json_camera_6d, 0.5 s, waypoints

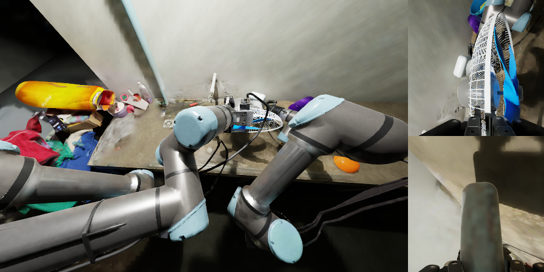R 413 -223 853, -52 -47 71, -54 83 16, 46. L 122 -93 472, 46 -25 85, 3 96 27, 12. Camera 746, -5 -51 -86
{"right": {"position": [0.413, -0.223, 0.853], "rotation": [0.665, 0.302, 0.683, -0.538, 0.828, 0.158], "gripper": 0.046}, "left": {"position": [0.122, -0.093, 0.472], "rotation": [0.886, 0.098, -0.453, 0.031, 0.963, 0.269], "gripper": 0.012}}

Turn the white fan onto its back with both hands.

{"right": {"position": [0.414, -0.224, 0.837], "rotation": [0.704, 0.327, 0.631, -0.519, 0.843, 0.142], "gripper": 0.006}, "left": {"position": [0.102, -0.110, 0.464], "rotation": [0.863, 0.061, -0.502, 0.061, 0.973, 0.223], "gripper": 0.000}}
